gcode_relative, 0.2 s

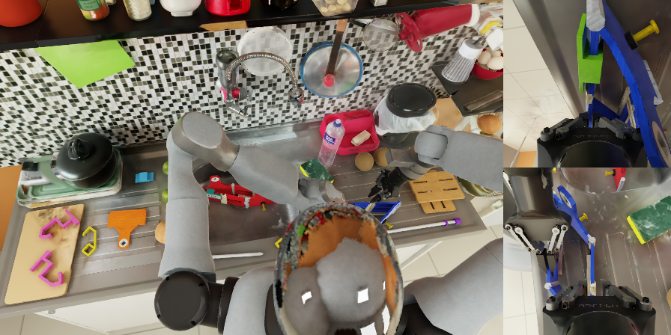R 417 -245 206, -3 26 -97, 99 12 0, 20. L 336 -240 161, 9 -70 -71, 99 12 0, 6. Camera -108 80 1127, 54 7 -84, 12 -99 0

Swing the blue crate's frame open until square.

T1 G91 G1 X0.6 Y4.7 Z-9.8 A0.1 B-0.3 C0.1 S19.5
T2 G91 G1 X0.0 Y0.0 Z0.0 A0.0 B0.0 C0.0 S0.0
